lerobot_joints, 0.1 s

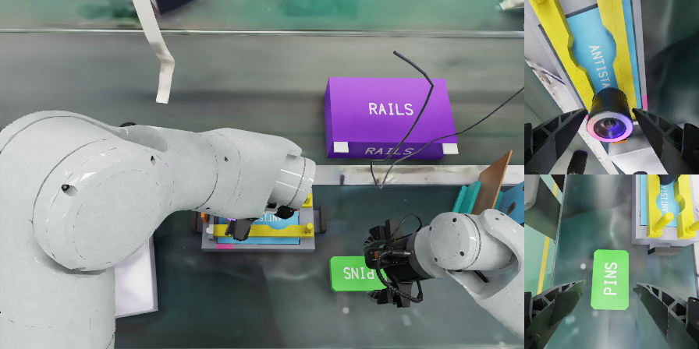R joints 5 8 -17 -139 21 32 64, 222 -215 78, -1 34 -94, 100 2 0, 78. L joints 133 100 -125 -105 -87 38 -33, 338 46 76, 7 26 -96, -97 25 0, 70. Camera 96 -2 859, 38 0 -92, 1 -100 1
{"right_j1.pos": 4.6, "right_j2.pos": 8.3, "right_j3.pos": -17.3, "right_j4.pos": -139.2, "right_j5.pos": 20.8, "right_j6.pos": 32.1, "right_j7.pos": 64.3, "right_grip.pos": 99, "left_j1.pos": 133.0, "left_j2.pos": 100.2, "left_j3.pos": -125.3, "left_j4.pos": -105.1, "left_j5.pos": -86.7, "left_j6.pos": 37.7, "left_j7.pos": -33.2, "left_grip.pos": 88}

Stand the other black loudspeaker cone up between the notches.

{"right_j1.pos": 4.6, "right_j2.pos": 8.3, "right_j3.pos": -17.3, "right_j4.pos": -139.2, "right_j5.pos": 20.8, "right_j6.pos": 32.1, "right_j7.pos": 64.3, "right_grip.pos": 100, "left_j1.pos": 132.0, "left_j2.pos": 100.1, "left_j3.pos": -125.8, "left_j4.pos": -105.0, "left_j5.pos": -86.7, "left_j6.pos": 37.7, "left_j7.pos": -34.5, "left_grip.pos": 89}
